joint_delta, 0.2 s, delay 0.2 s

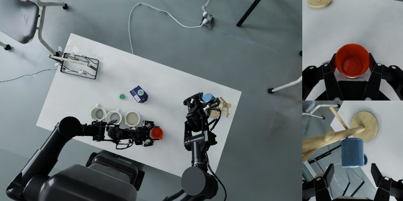R joints 97 -27 -37 55 -98 42 10, 540 -368 183, 45 -30 -84, -61 59 -54, 76. L joints -62 -11 17 -61 103 1 6, 301 -182 48, 23 -78 -58, -96 -29 1, 68. Camera 397 -110 1208, 6 2 -100, 32 -95 0

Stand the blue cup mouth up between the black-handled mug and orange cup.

R501501498500502499500499 L501500497500501493500515
